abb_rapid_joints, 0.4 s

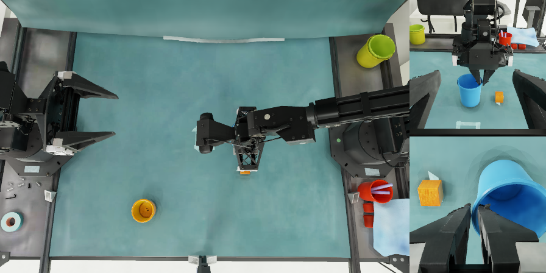R joints 3 9 21 0 62 3, -20 -107 94, -1 -2 -100, 100 -1 -1, 5. L joints -1 -57 67 -1 -9 0, -3 180 309, -1 -100 -4, -100 1 2, 66. Camera -146 3 788, 21 -1 -98, 1 -100 1
T_ROB_R: MoveAbsJ [3.0,8.9,20.7,0.4,61.8,3.2], vmax, fine, tool0;
T_ROB_R: g_MoveTo 4.7;
T_ROB_L: MoveAbsJ [-0.5,-56.5,67.3,-1.2,-9.0,-0.1], vmax, fine, tool0;
T_ROB_L: g_MoveTo 65.8;

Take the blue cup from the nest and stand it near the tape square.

T_ROB_R: MoveAbsJ [3.3,8.9,20.9,0.4,60.8,3.4], vmax, fine, tool0;
T_ROB_R: g_MoveTo 0.0;
